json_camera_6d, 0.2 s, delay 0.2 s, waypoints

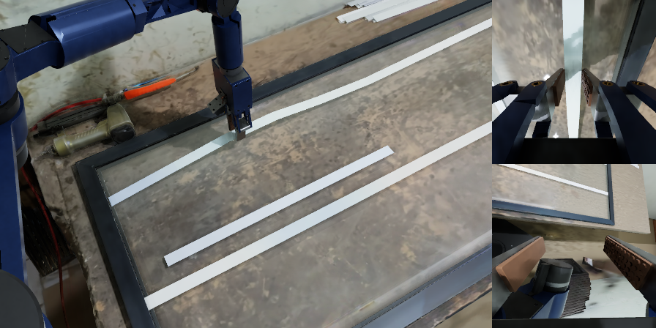R 771 71 434, 0 -2 100, 84 -55 -1, 75. L -20 -76 876, 4 55 84, -49 -72 49, 24. Camera 754, -4 -54 -84
{"right": {"position": [0.771, 0.071, 0.434], "rotation": [-0.549, -0.835, -0.016, 0.836, -0.549, -0.008], "gripper": 0.075}, "left": {"position": [-0.020, -0.076, 0.876], "rotation": [-0.871, 0.429, -0.239, -0.489, -0.720, 0.493], "gripper": 0.024}}

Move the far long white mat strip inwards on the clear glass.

{"right": {"position": [0.771, 0.069, 0.434], "rotation": [-0.549, -0.836, -0.016, 0.836, -0.548, -0.007], "gripper": 0.075}, "left": {"position": [0.013, -0.023, 0.836], "rotation": [-0.879, 0.418, -0.228, -0.474, -0.731, 0.491], "gripper": 0.021}}
